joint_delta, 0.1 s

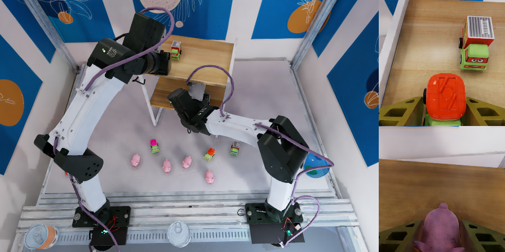R joints 47 107 76 -10 54 32, 416 -51 187, 90 -21 -39, -21 -98 5, 31. L joints -36 106 134 -72 -18 -19, 396 78 379, 73 -15 -67, -19 -98 1, 31. Camera -110 -11 850, 50 0 -87, -2 -100 -1

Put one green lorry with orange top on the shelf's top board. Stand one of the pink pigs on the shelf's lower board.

R492504501531476486494 L502513497505500502495
